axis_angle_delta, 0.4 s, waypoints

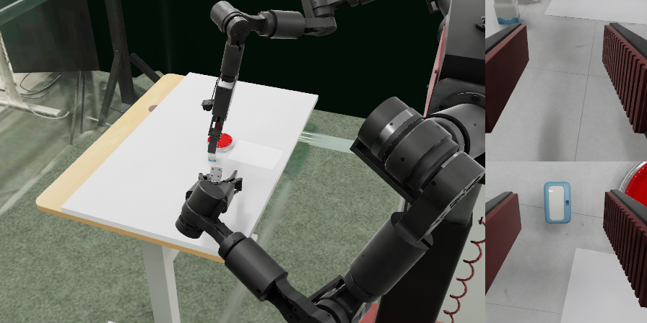R 553 -25 61, 20 3 -98, 18 -98 1, 48. L 471 94 59, 16 -91 -37, -99 -17 0, 44. Camera 62 1068 915, 27 -74 -61, -94 -35 0

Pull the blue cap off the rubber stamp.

right position: 0.0 0.0 2.1; rotation: 0.91 -0.39 -0.13 0.5; gripper: 5.0
left gripper: 4.6
